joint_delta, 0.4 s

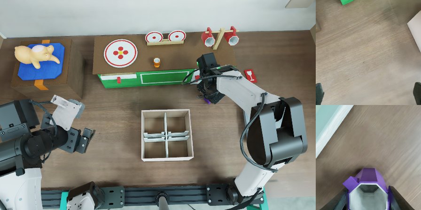R joints 12 112 75 -44 16 63, 388 -209 52, 19 -24 -95, -78 -63 0, 36. L joints 18 57 62 -72 20 39, 213 263 229, 45 -19 -87, -39 -92 0, 92. Camera 68 28 791, 35 -1 -94, -3 -100 0

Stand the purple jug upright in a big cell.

R499454512476497499494 L500500500500500500501
